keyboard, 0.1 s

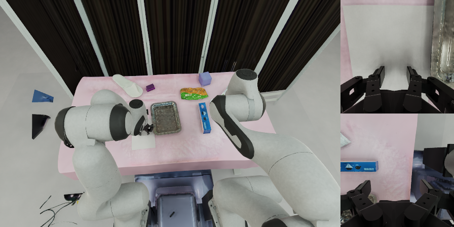R 260 789 445, 1 100 -1, 10 -1 -100, 85. L -176 1081 531, -1 100 0, 99 1 11, 40. Camera 1101, 0 85 53, 100 1 0

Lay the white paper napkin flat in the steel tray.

L> a4 w4
